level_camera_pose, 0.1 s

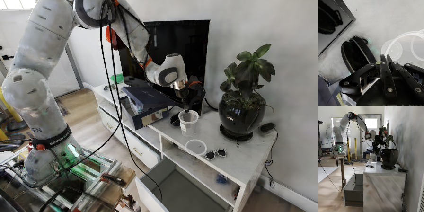R 126 526 790, 22 97 1, -1 1 -100, 6. Camera 1168, -4 52 85, 100 9 0
R531631448522597501499501400006

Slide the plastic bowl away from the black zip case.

R531633448520598500499500400000
